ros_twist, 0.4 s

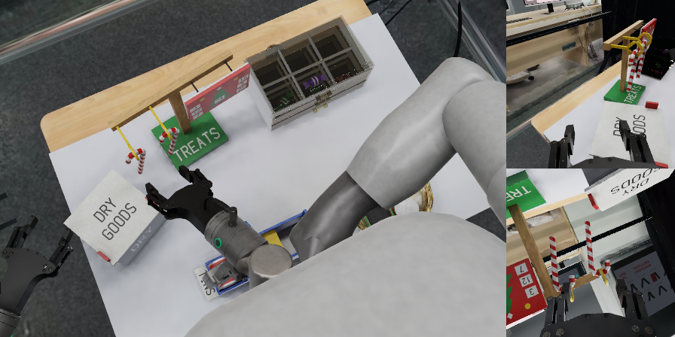R 363 68 217, 84 31 -44, -15 92 35, 58. L 383 281 186, 69 -70 -20, -71 -70 -1, 57. Camera 123 31 1012, 24 -12 -96, -44 -90 0

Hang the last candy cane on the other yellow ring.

finished: true
